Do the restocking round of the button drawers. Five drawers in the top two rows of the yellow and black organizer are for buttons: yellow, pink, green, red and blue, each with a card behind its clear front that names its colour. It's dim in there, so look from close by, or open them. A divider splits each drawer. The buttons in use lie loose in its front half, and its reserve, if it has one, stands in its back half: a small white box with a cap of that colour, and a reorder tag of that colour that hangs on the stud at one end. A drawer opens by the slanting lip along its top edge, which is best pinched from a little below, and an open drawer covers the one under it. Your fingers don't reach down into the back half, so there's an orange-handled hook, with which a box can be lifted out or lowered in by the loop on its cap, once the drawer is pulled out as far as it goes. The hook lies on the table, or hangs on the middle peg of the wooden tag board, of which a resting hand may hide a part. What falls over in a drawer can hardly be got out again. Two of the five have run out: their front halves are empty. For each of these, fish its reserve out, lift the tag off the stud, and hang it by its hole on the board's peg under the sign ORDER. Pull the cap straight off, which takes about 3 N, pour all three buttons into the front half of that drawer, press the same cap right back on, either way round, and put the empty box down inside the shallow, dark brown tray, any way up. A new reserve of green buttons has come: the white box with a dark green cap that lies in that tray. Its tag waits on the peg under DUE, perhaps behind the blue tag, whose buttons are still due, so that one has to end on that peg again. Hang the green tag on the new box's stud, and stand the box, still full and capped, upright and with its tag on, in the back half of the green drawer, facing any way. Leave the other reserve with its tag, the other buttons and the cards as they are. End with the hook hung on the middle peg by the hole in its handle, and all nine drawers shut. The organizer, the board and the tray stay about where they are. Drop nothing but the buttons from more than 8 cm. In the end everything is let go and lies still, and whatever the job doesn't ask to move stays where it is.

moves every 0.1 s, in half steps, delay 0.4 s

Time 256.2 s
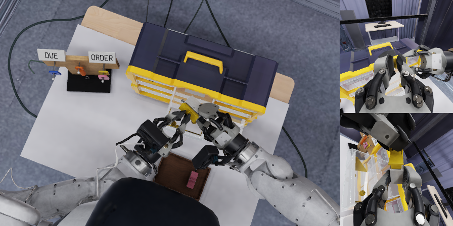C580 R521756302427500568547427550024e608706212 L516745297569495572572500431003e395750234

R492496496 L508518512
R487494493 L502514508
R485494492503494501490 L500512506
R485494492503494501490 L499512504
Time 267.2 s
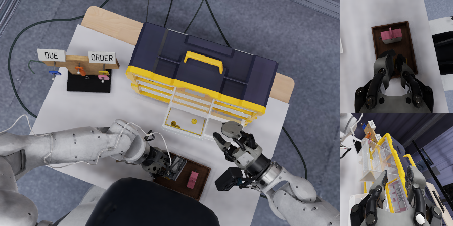C580 R535757289427500568546427550038e612702196 L509825260563569463449501414003e401744268

hold
hold
hold
L502502499501500502529
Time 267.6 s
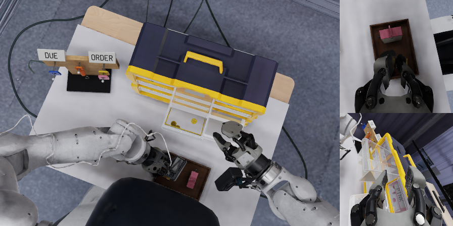C580 R535757289427500568546427550038e612702196 L509827260563569463449501414003e402744268

L502500499501500502529
L502498499500500500520
L501498502
hold
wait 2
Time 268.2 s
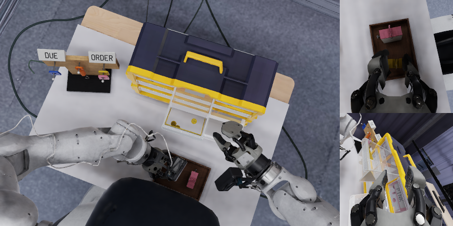C580 R535757289427500568546427550038e612702196 L509827259562569463449501414027e403744268

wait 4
R499510490492510509494 L489474506
R495520478485518517494 L479446513
R495520477485512513500 L485456511499498498500
R495520478485512513492 L485466513501490491500
R497522476483520518492 L478468517502484487500
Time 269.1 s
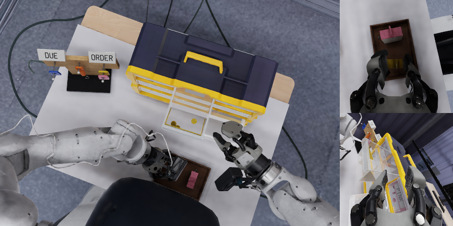C580 R535757289427500568546427550038e612702196 L509827260562569463449501414029e403744268

R490530470477522520488 L470474518501478483508
R485530471477522520492 L472480517500474481508
R482528476479522521490 L467486515500472481509
R476530476478520522494 L470488518502470479505
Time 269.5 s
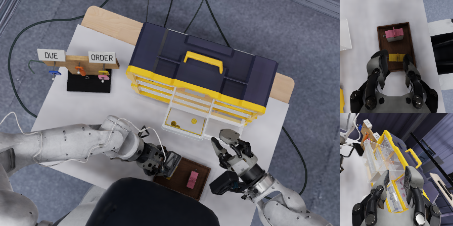C580 R534760285436500577561439550029e612705194 L505818263567567467453503412029e394740268

R471528480477520520492 L468490517502470479507
R468524485479520521495 L467490515500470479506
R467526488479520521495e483550505 L468490517500470479508
R465530490479522521500e478556503 L468492519502470479506
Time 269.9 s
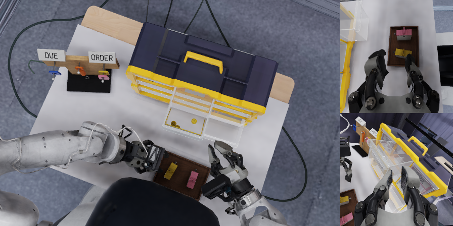C580 R532765280448503586575454547017e611708193 L501813268579557480469509405038e385736263

R463532497479522521494 L466494519502470479507
R457534503479520521500 L468494517500470479505
R455536516481520521500 L468492517500470479507
R454542527481520521500e449578510 L470492518500470479506
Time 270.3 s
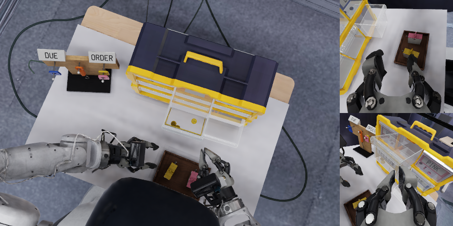C580 R526772277463512592589475539005e608717196 L494809274591541502496515401048e378733256

R474534538488516514500e460558500 L470492518500470479505
R496524541494512506500 L470492518502470479500
R514514550 L468492519502470479500
R519506555 L468492519500468479500e512518471
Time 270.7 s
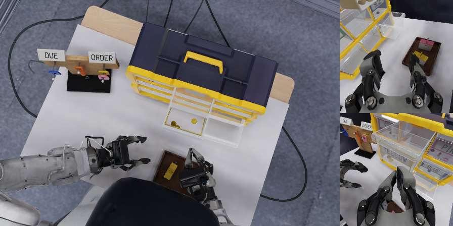C580 R517779279475521594596494527000e601729200 L488806279594524523520514403056e376733250

R527500565e499500504 L471492520500468479500
R528500569e497502503 L473492515502472479500
R533500571 L475494514500476481500
R533502569 L479498513500478485500
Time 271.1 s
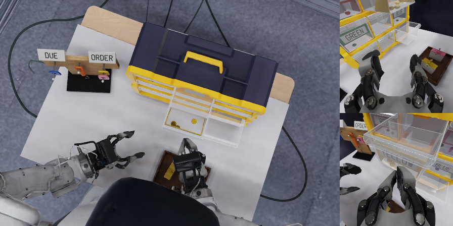C580 R515783287479525595598501521000e596736201 L482803284589508545544510411059e377736243

R525500547 L489500506500488494500
R524500543 L494500502499494496500
R520502544 L493498504501494496500
R526498548e495506504 L494500502499494496500
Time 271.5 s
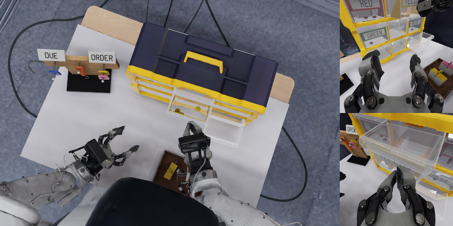C580 R518783299479525595598501522000e595736204 L476801288579495561561503421059e380740237

R519500532e494508495 L497502499
R518502524 L497500499
R514504523
R517502526 L499500498499498498500
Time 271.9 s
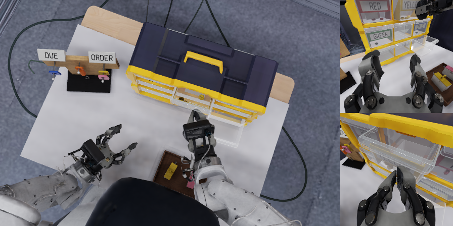C580 R521783307479524595598500522000e595736207 L475800289576492565565501424059e381741235

R516502524
R515502522
R515502520 L497502499
R515500520
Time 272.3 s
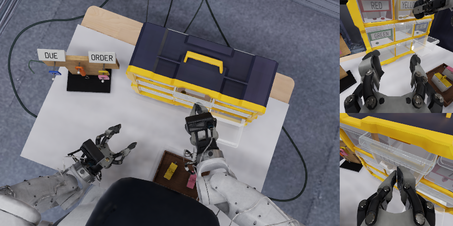C580 R522783311479524595598500521000e594737207 L475800290575492566566500425059e381742235

R514500519 L499500498500498500500
R513500515
R511502509
R511502507
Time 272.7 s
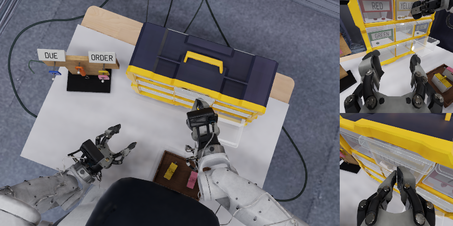C580 R523783314479524595598500521000e593737208 L474800290574491566566500425059e382742235

R511502507
R511500507
R511500507
R508500504
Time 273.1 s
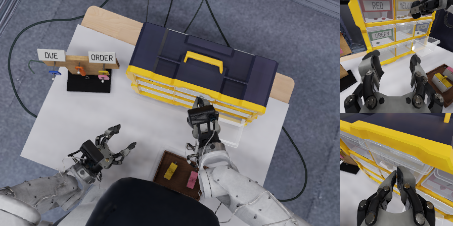C580 R524783315479524595598500521000e593737209 L474800289574491567567500426059e382742234

R508502504
R508502504
R505500503
R505500503
R505500503
R503500503
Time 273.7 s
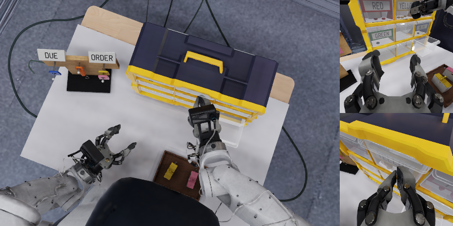C580 R524783316480524595598500521000e593737209 L474800289574491567567500426059e382742234

R503500503
R505500503
R505500503
R505500503
R503500503
R503500503
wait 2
R498506473
R493512446
R494532428497496503500
R502544432497496503500
R512550438
R512552438
R519558440498498501500
